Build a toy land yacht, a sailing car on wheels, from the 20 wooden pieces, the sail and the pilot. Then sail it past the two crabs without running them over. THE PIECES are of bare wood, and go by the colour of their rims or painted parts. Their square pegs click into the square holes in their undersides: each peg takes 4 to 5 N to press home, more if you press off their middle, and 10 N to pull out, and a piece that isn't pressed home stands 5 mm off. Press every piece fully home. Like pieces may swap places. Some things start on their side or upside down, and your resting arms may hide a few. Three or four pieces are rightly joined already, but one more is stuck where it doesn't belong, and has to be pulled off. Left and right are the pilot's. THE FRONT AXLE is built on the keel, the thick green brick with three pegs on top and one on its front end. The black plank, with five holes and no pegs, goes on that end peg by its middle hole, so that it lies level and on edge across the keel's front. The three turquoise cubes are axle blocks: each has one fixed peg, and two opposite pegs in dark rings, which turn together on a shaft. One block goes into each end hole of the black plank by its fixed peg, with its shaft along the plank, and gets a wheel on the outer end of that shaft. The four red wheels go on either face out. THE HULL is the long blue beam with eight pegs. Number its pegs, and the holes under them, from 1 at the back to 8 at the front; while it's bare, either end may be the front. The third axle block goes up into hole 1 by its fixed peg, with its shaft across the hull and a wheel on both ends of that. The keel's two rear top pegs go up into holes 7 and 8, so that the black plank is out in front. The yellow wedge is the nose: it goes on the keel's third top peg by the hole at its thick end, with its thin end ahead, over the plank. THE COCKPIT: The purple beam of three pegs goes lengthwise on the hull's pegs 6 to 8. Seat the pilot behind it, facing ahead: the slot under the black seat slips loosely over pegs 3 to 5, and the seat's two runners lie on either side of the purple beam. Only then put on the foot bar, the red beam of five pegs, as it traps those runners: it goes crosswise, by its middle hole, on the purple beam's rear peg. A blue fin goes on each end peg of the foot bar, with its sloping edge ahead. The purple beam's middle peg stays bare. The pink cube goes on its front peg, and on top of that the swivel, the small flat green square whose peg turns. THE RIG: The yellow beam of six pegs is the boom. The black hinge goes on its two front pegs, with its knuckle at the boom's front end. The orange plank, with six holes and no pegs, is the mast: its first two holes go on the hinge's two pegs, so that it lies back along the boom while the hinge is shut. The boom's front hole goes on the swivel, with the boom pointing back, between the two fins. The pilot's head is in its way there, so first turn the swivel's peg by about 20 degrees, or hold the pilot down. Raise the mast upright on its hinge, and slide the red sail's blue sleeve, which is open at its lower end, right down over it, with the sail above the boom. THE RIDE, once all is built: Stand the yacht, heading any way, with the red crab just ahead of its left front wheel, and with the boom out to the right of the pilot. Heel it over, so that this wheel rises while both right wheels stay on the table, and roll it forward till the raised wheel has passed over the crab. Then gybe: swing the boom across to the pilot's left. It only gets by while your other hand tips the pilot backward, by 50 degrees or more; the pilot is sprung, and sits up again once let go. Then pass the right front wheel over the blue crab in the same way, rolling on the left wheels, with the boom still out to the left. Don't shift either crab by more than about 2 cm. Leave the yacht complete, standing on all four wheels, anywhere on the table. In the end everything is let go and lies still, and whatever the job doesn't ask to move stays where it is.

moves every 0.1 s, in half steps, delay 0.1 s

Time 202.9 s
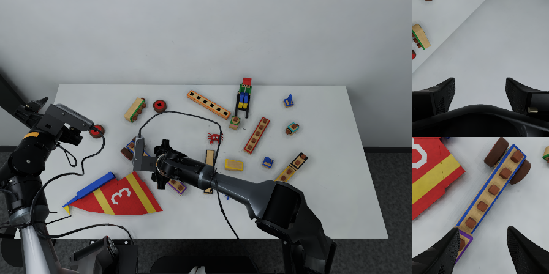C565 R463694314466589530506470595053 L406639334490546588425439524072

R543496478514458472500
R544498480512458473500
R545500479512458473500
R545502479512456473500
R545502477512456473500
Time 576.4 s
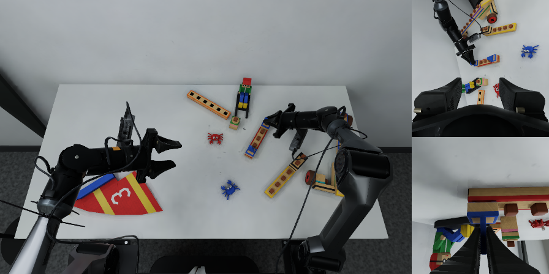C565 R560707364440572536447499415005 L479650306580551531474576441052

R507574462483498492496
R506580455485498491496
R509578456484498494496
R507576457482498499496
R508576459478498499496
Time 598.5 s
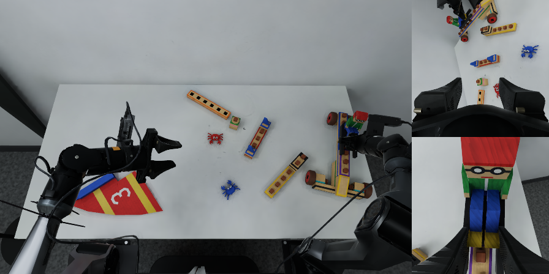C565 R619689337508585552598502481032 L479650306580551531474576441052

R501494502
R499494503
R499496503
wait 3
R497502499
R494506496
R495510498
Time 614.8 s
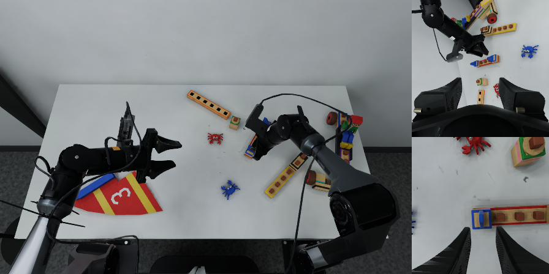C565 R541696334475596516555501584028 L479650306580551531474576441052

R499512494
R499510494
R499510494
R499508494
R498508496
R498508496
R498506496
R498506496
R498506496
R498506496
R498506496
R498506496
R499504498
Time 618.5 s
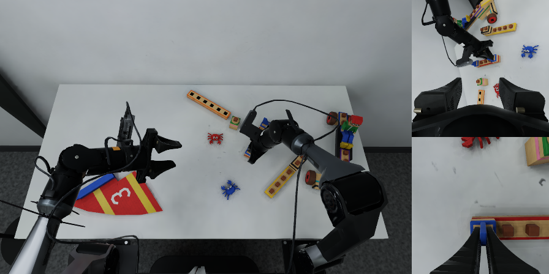C565 R539706334475596514552501585005 L479650306580551531474576441052

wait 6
R502466505503502501496
R507432510503506503496
R530404522508520503496
R551386534515532504496
R572390537518542505496
R581394538520544504496
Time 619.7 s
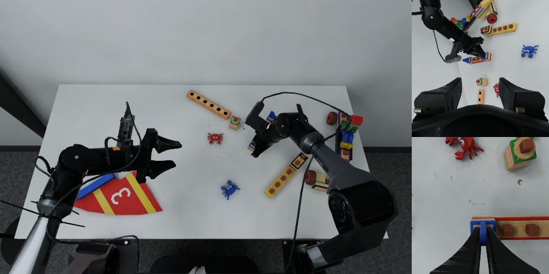C565 R542694337475595520560500580005 L479650306580551531474576441052

R584400530518546505496
R588402524518546505496
R589406517515546504496
R591410511515546504496
R592418504512548503496
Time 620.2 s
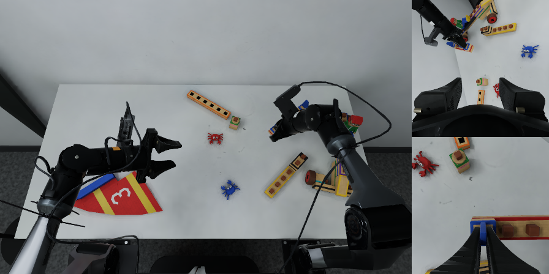C565 R558678343480591536582495557005 L479650306580551531474576441052

R594426499512550503496
R594436494508550503496
R594444490506550504496
R592458484502550504496
R590468481500548504496
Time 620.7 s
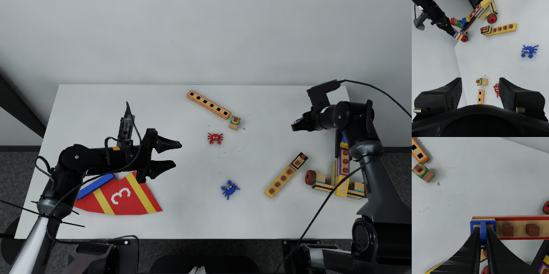C565 R575668343491589545596496527005 L479650306580551531474576441052

R589484477495548504496
R585494474493548503496
R582510472488548503496
R579520471486546504496
R556518479488532503496
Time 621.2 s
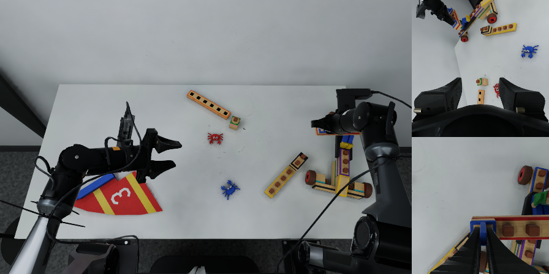C565 R591668340501591541600501496005 L479650306580551531474576441052

R545526479488526503496
R538530478487522501496
R538532476487522501496
R529522482489516501496
R520520486493510499496
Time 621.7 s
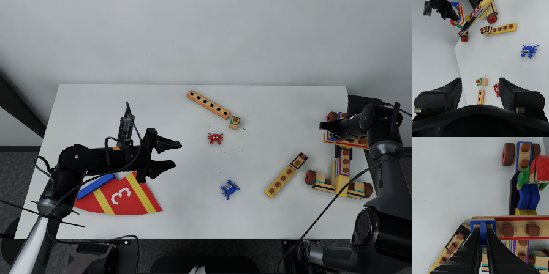C565 R598674337504594533598502480005 L479650306580551531474576441052

R516520491496508500496
R514522492497506499496
R515518495499506498496
R514514498499506498496
R513512500499506498496
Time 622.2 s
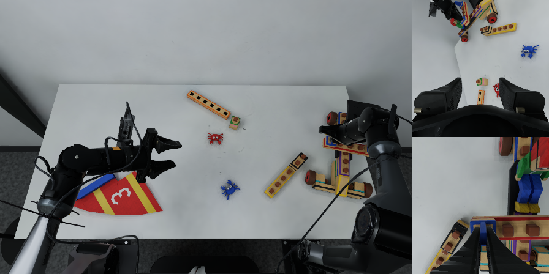C565 R599679335504595529597503477005 L479650306580551531474576441052

R513514500499506498496
R513512500501506497496
R513506500
R513500500
R513496500
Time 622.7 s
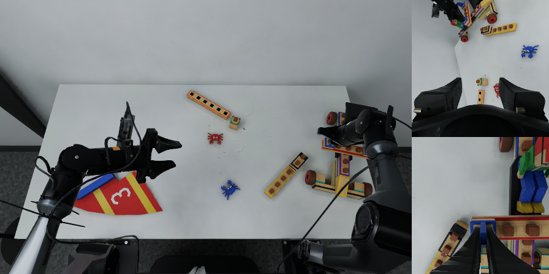C565 R599682335504596529597503476005 L479650306580551531474576441052

R513496499
R511496499
R509496500
R509496500
R506496499
R506496499
R507496501
R507496501
R507496501
R506496499
R506496499
R506496499
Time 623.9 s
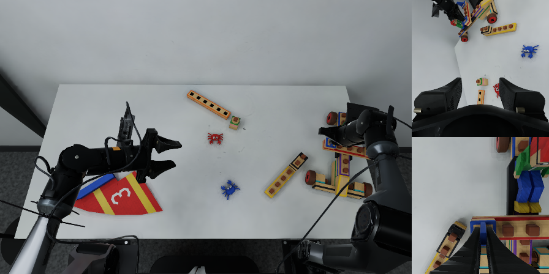C565 R600682335505596529597502475005 L479650306580551531474576441052

R504496500
R504496500
R504496500
R504496500
R504496500
R504496500
R503498501
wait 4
R502504499
R504510498
R504512498
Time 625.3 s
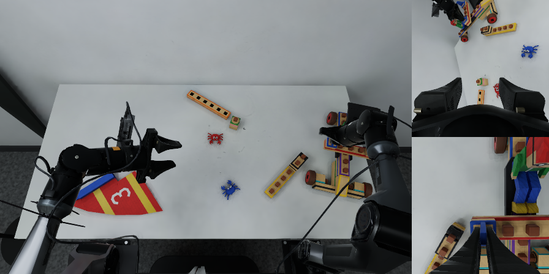C565 R601682335506595529597502474005 L479650306580551531474576441052

R502514499
R500510500
R499508498
R499506498
R499506498
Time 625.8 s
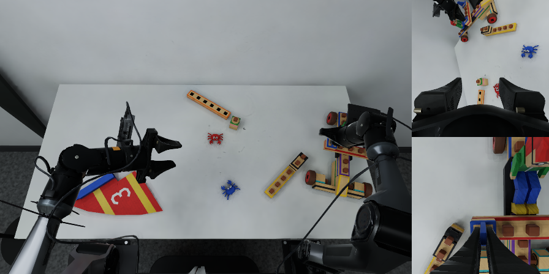C565 R602683335506595530596502473005 L479650306580551531474576441052

R499506498
R499506498
R499506498
R499506498
R499506498
R499504498
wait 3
R498504501496498502496
R497506499
R497504499
hold
hold
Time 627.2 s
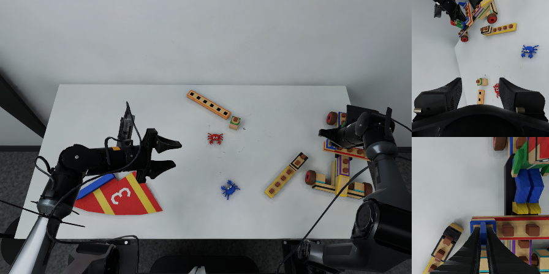C565 R602685335506596528597502474005 L479650306580551531474576441052

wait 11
R500504500
R500506500
R500506500
R500506500
R500506500
R500506500
R500506500
R500506500
R500506500
R500506500
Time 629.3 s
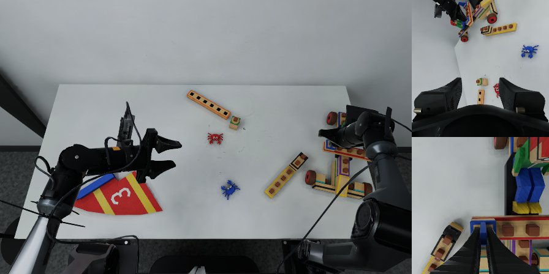C565 R602685335506596528597502474005 L479650306580551531474576441052

R500504500
hold
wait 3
R500502500503502501496
hold
R498500501
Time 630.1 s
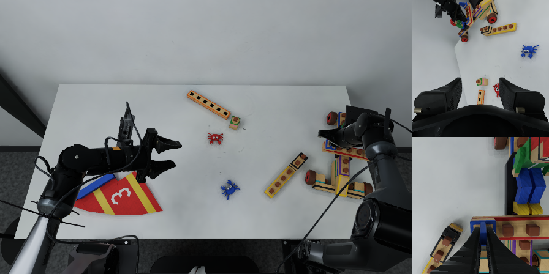C565 R602686335506596528597502474005 L479650306580551531474576441052

hold
R498496501
hold
R498498501
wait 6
R496508495497502503496
R493520490494502505496
R491530484492502506496
R488538479488502508496
R486542474484504509496
R481546469483504510496
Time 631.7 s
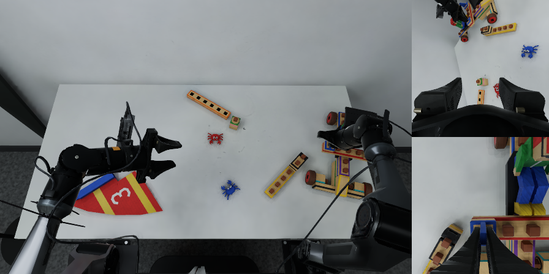C565 R602687335506596529596502474005 L479650306580551531474576441052

R479552463481504511496
R477556460483504510496
R482552460482504513496
R483546464481504517496
R484546470477504517496
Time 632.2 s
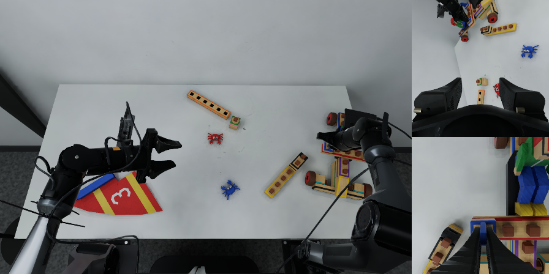C565 R601688334505595530596503474005 L479650306580551531474576441052

R483546473472504515496
R480552470471504509496
R479554468471504504496
R482552466477504506496
R482550464480504509496
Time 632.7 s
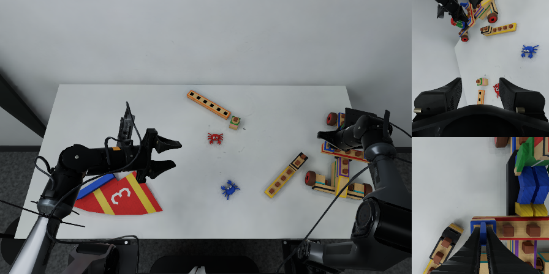C565 R602688335505596528596503473005 L479650306580551531474576441052

R491530480488502508496
R500510496496500502496
R502500499500500500496
R502494504501498497496
R502496504
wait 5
R501492506502500499496
R502486510505500498496
R502486508
R502488508
R502488508506500499523
R502488508506500499523
R502488508504500498516
R501490506
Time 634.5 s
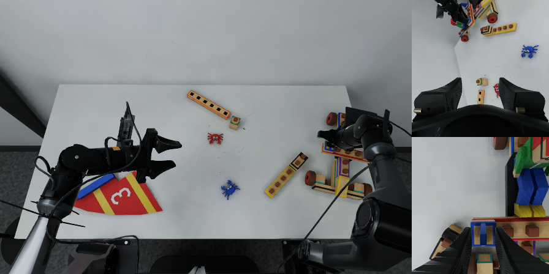C565 R602687335506596529596503473026 L479650306580551531474576441052

R502492504
R500496500
hold
hold
hold
R502496499
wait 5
R498474486498500501500
R493450475496500502500
R477444488494486501500
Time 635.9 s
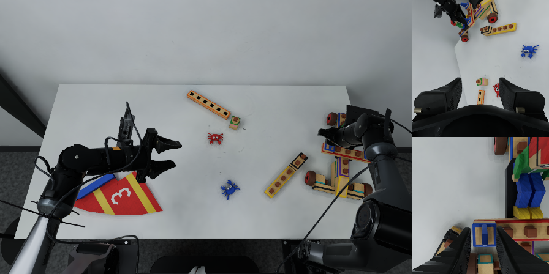C565 R602684336506595531596503473027 L479650306580551531474576441052

R462450508494472501500
R449478532494458501500
R440500547494452501500
R436522551492450502526
R432528553492450502526
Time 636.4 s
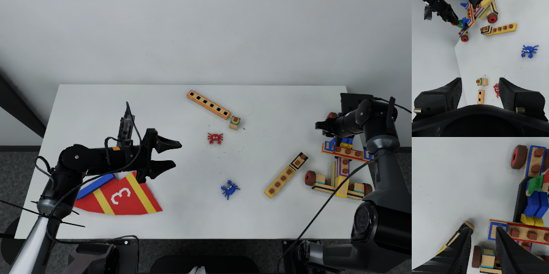C565 R594675340501595530600501494034 L479650306580551531474576441052

R430530549492450502512
R428530548494450501500
R426530545494450501500
R422532542494450501500
R421534538494450501500
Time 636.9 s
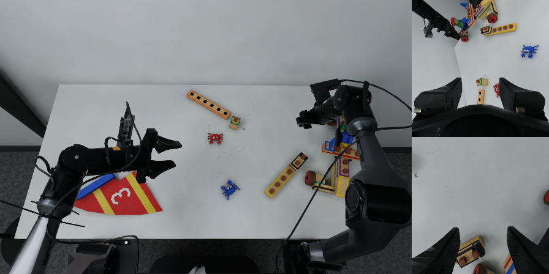C565 R580679350492596527596501527053 L479650306580551531474576441052

R418534537494450501500
R444528521494464501500
R442528518496464502500
R434532519496460502500
R448528517496470502500
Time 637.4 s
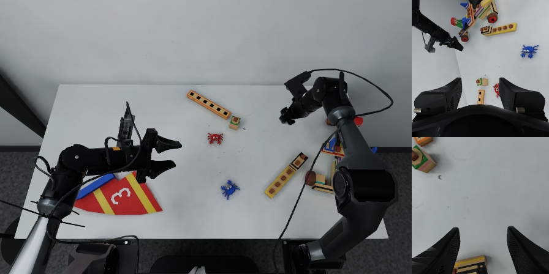C565 R567683356485596523585501553053 L479650306580551531474576441052

R439530515496466502500
R432532515496462502500
R446528512496468502500
R436532509495466502500
R429536508494462501500
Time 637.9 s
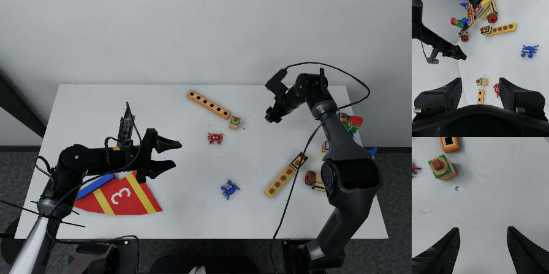C565 R555687360480596520570500571053 L479650306580551531474576441052

R443530506496468500500
R435534501496466502500
R430536501496462502500
R444532502496468502500
R444534497496470502500
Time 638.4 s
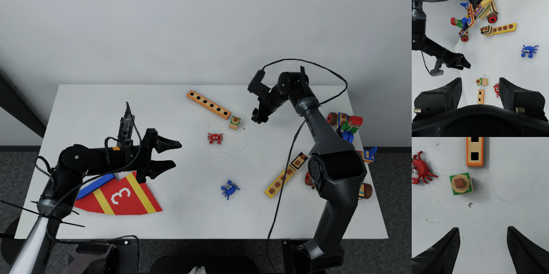C565 R543691362476596515552500585053 L479650306580551531474576441052

R448534497496474502500
R453532497496476502500
R463528495496480502500
R473530495496486502500
R480532496496492502500
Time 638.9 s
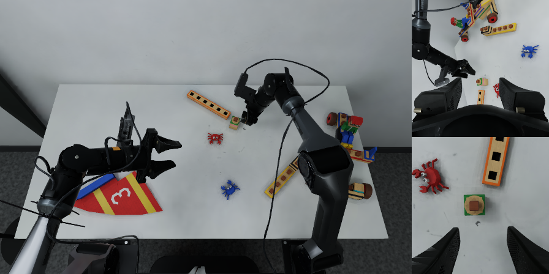C565 R534695363474596512539500592053 L479650306580551531474576441052

R483534497496494502500
R486534498496494502500
R486532498496494502500
R486532498
R486532498
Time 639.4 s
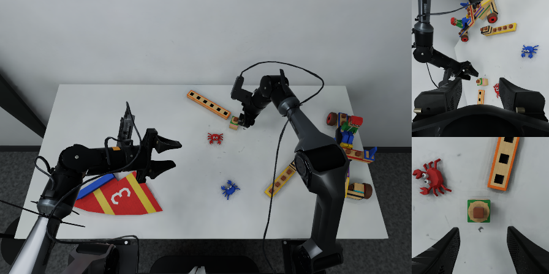C565 R532699362473596509536501593053 L479650306580551531474576441052

R488530499
R491524500
R494522496
R496520495
R494518496
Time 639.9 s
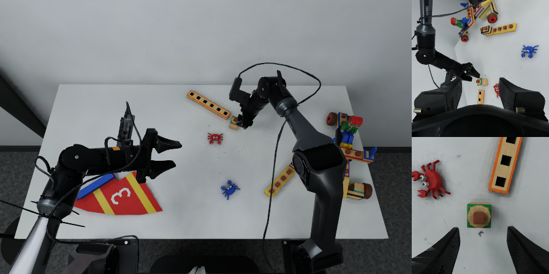C565 R531700363473596509535501594053 L479650306580551531474576441052

R496518495
R496518495
R496518495
R496518495
R496518495
R496516495
R497510497
R499504498
hold
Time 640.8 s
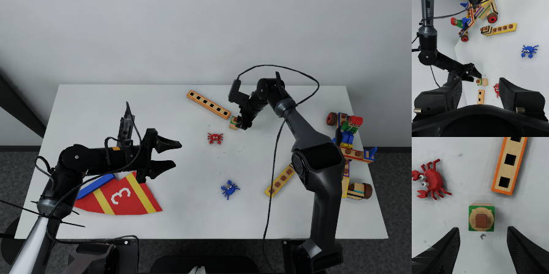C565 R531702362473596508535502594053 L479650306580551531474576441052

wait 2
R497514497500506500500
R494528496500510500500
R492526497500510500500
R492522502500508500500
R495520504
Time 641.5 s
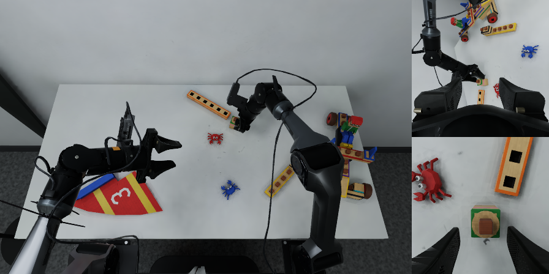C565 R530706361473596508537502593053 L479650306580551531474576441052

R495520504
R496520502
R496520502
R496518502
R496516502
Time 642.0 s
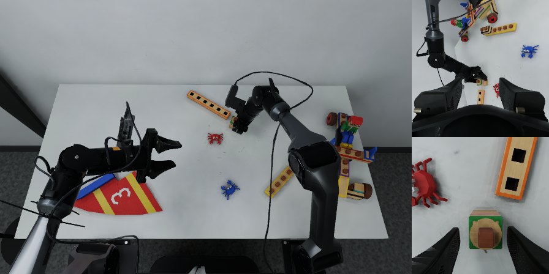C565 R529710362473596509538502593053 L479650306580551531474576441052

R496514502
R496508502
R498504501
hold
hold
